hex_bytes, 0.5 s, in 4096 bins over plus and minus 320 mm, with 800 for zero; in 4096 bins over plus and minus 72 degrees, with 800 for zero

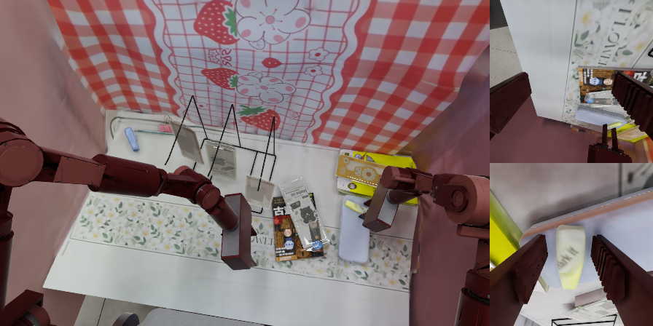R 372 1103 342, -16 98 8, -46 0 -89, 38. L 18 988 203, 31 94 -16, 2 16 99, 77. Camera 1146, 0 91 41, 100 0 0

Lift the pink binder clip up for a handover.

7F77F87987FF7FE8048298008008008008008002BF
